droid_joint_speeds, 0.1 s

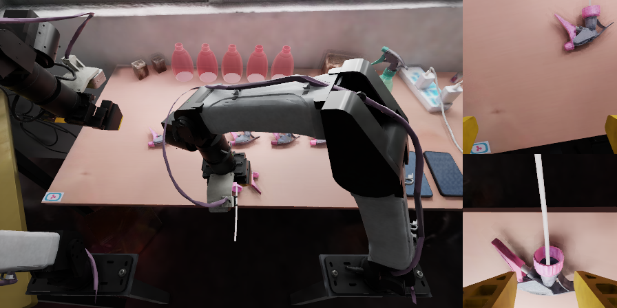R joints 61 123 96 -77 8 -114, 195 -11 60, 1 -26 -96, 7 96 -26, 43. L joints 3 76 67 -61 5 12, 287 309 178, 35 -7 -94, -18 -98 0, 94. Camera -80 -6 558, 59 0 -81, 0 -100 0

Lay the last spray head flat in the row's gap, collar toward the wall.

[-0.01, 0.01, -0.07, 0.07, 0.00, -0.01, 0.54, 0.00, 0.00, 0.00, 0.00, 0.00, 0.00, 0.00]
